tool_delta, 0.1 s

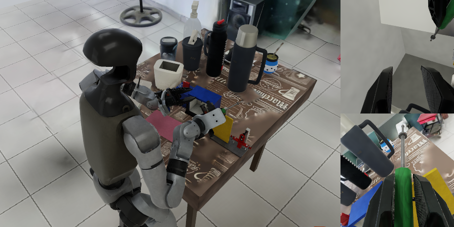R 170 688 689, 75 13 65, 46 60 -65, 16. L 73 684 771, 81 -50 -32, 43 87 -26, 29. Camera 864, 0 71 70, 100 0 0

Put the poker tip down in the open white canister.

R495481506505498507484 L499498503503499497501
